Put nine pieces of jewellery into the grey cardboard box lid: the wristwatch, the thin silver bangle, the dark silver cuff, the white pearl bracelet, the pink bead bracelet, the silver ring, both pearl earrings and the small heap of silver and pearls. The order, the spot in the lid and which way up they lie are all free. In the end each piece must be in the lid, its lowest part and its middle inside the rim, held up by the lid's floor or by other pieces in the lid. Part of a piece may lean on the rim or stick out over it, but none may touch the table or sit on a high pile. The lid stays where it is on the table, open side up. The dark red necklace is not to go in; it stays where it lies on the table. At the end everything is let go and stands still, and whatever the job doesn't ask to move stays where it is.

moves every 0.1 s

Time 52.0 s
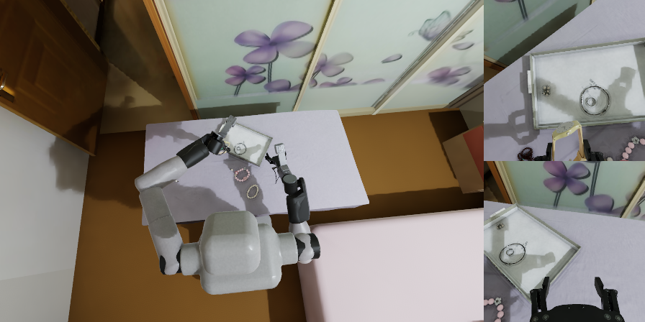C572 R542792359484560579598497522070e567783234 L474798370506595530586511450049e411719298

L509507521500504500490e522494509
L507513518500503501490e521494508
L505519524502505502490
L509524526501506502490
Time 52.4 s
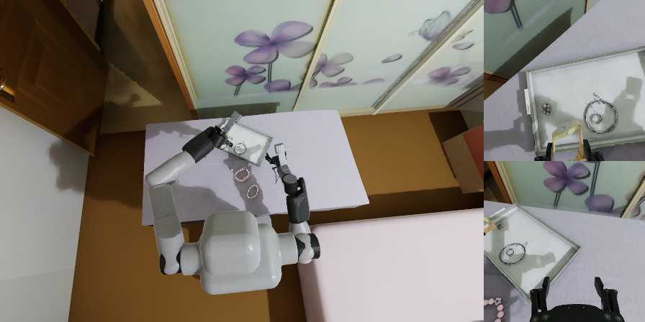C572 R542792359484560579598497522070e567783234 L477804381507595531581512443049e422719302

L505518515500503501490
L504522509500502501490
L503531509500503501490e521510502
L503524504
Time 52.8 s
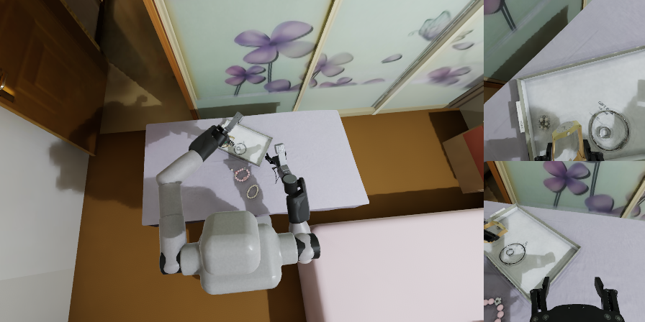C572 R542792359484560579598497522070e567783234 L479814385508595530579513440049e430722304

L500516502
L501516502
L502513499500500500517
L502506499500500500517
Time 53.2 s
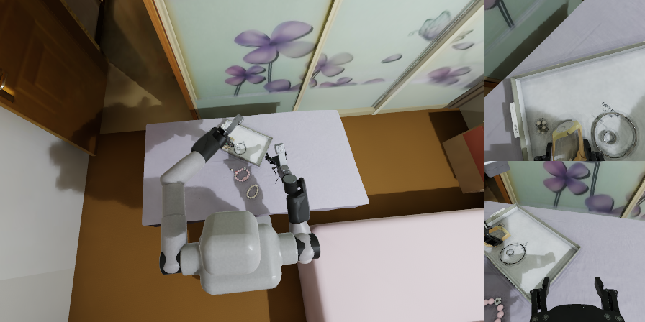C572 R542792359484560579598497522070e567783234 L479819386507595530579514440056e433724304

L501501500500500499515
hold
hold
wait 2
L501492500
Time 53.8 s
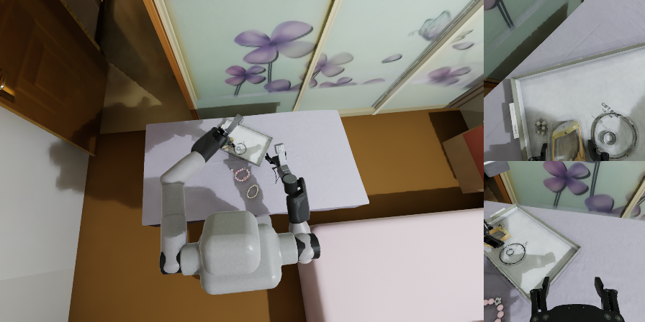C572 R542792359484560579598497522070e567783234 L479819385508595530579513440065e433724304

L501484500
L500470502
L499462501
L500473502
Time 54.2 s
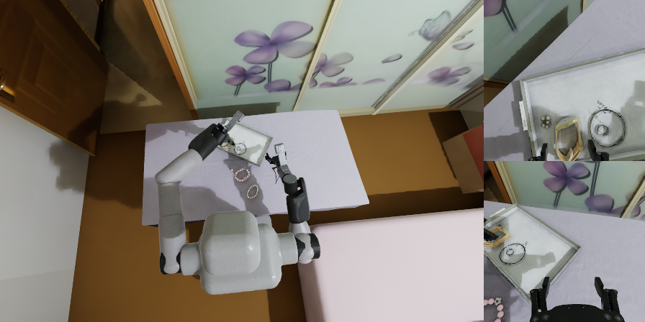C572 R542792359484560579598497522070e567783234 L479810385507595530579513440065e430719304

L500489502
hold
hold
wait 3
L488500491499502501468
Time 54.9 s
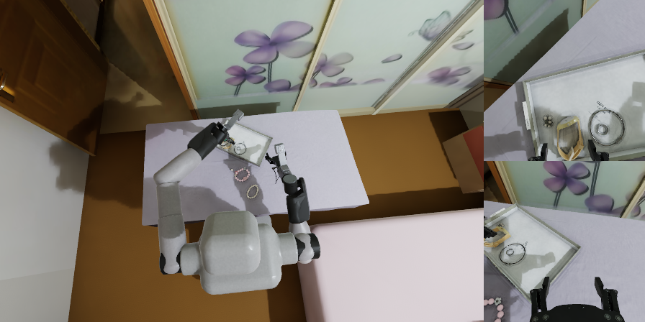C572 R542792359484560579598497522070e567783234 L479807385508595530578513439060e428718304

L477501482498505502468
L468502479497506503478
L479501485498505502494
L479501485498505502500
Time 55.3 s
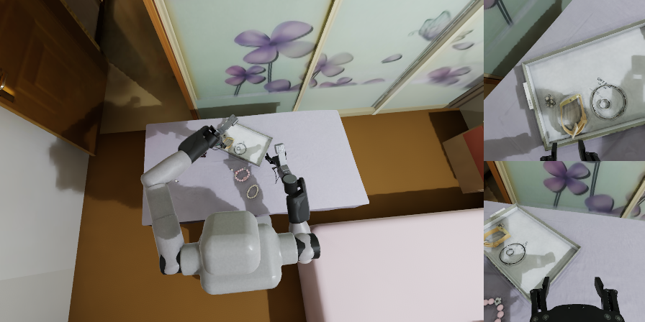C572 R542792359484560579598497522070e567783234 L469807377507596526573513433033e418714301

L475502481497506502500e480483493
L468503479497506502500e477481491
L477501487498504502500
L478501486498504502500
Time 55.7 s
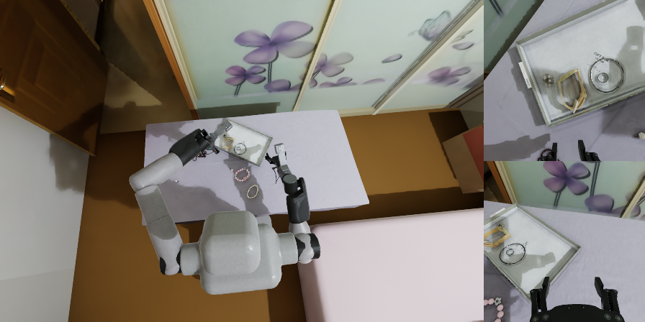C572 R542792359484560579598497522070e567783234 L460808370507597522567511427033e410709298

L476502481497506502500
L469503478497506502500
L479501486498504501500
L479501485498504501500
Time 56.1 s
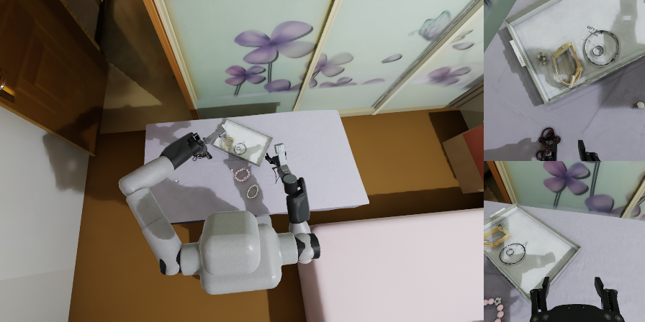C572 R542792359484560579598497522070e567783234 L450809363507598517561510422033e403705294

L475502481498506502500
L469504478497506502500
L480502485498504501500
L479502485498504502500
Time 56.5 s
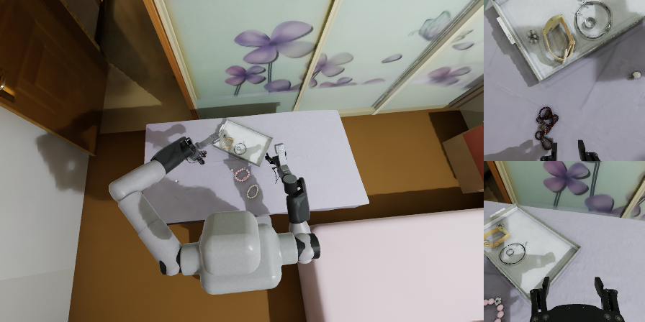C572 R542792359484560579598497522070e567783234 L441810355505599513555508417033e397702289

L475503481497506502500
L469504478496506502500
L479502486498504501500e483505487
L480502486498504501500e482508485
